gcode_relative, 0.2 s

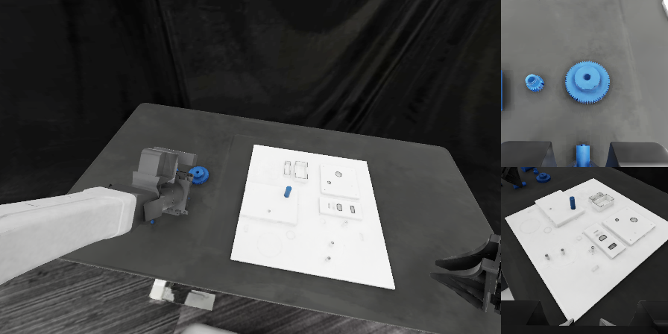R 287 -334 116, 48 64 -59, 79 -61 -2, 30. L 376 236 13, 62 1 -78, -2 -100 -3, 12. Camera 128 34 548, 61 6 -79, 17 -98 5

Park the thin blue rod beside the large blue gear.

T2 G91 G1 X-0.1 Y0.0 Z-0.8 A-0.3 B0.2 C-0.1 S0.0
